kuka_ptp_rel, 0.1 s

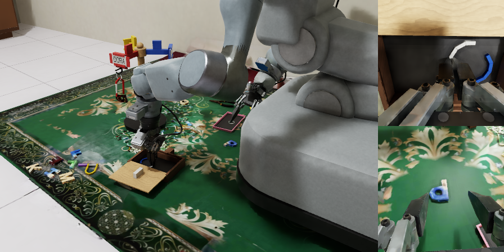R joints -57 36 -46 94 13 5 -9, 177 -57 73, 17 72 -68, 98 -21 2, 52. L joints 63 -60 -4 -84 -128 -27 -67, 314 260 15, 0 0 -100, 99 13 0, 4. Camera -365 993 696, 51 -71 -48, -81 -58 -1

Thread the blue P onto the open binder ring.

R: PTP_REL {A1 0.21, A2 0.16, A3 -0.21, A4 -0.24, A5 -0.44, A6 -0.22, A7 -0.41}
R: GRIP(52.5)
L: GRIP(0.0)
